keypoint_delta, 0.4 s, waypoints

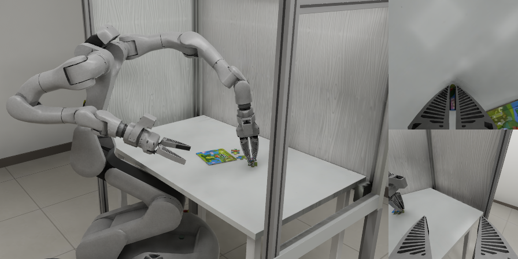R -33 627 1446, 93 34 -12, -12 -1 -99, 119. L 261 778 1736, 16 98 -7, -98 17 6, 11. Camera 814, 0 34 94, 100 0 0

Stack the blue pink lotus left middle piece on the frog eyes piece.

L501512497510499500499500499
